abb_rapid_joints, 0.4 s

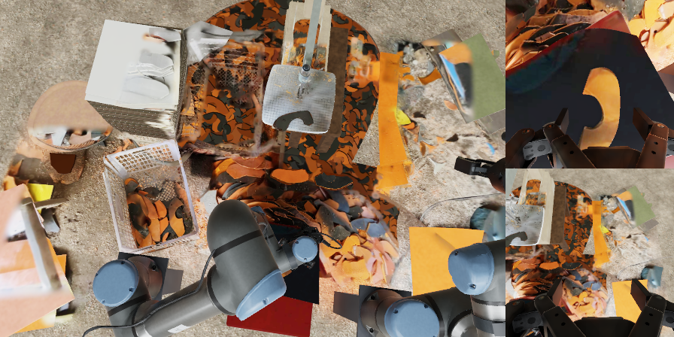R joints -72 -54 -112 -77 81 15, 376 -449 422, 47 -1 -88, 0 -100 1, 87. L joints -148 -141 -118 -12 90 -29, 160 -112 -209, 0 0 -100, -49 -87 0, 82. Camera 61 32 1258, 27 4 -96, 13 -99 0
T_ROB_R: MoveAbsJ [-72.3,-54.5,-111.7,-77.2,81.2,14.9], vmax, fine, tool0;
T_ROB_R: g_MoveTo 87.1;
T_ROB_L: MoveAbsJ [-147.7,-140.9,-117.6,-11.7,90.3,-28.8], vmax, fine, tool0;
T_ROB_L: g_MoveTo 82.1;

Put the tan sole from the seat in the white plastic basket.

T_ROB_L: MoveAbsJ [-148.0,-141.8,-116.9,-11.6,90.2,-28.9], vmax, fine, tool0;
T_ROB_L: g_MoveTo 81.2;
